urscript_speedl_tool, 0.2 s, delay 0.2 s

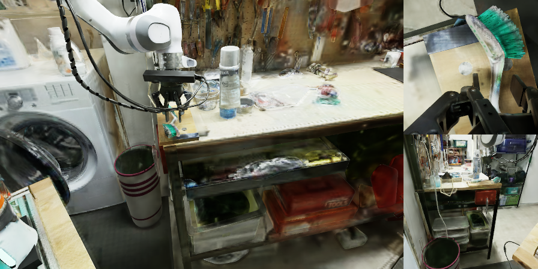R -111 379 684, -3 98 -20, -100 -1 9, 40. Camera 428, -2 55 83, 100 4 0

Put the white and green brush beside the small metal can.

speedl(in_tool([-0.002, -0.002, 0.012, 0.00, 0.00, 0.00]), a=5)
rq_move(138)
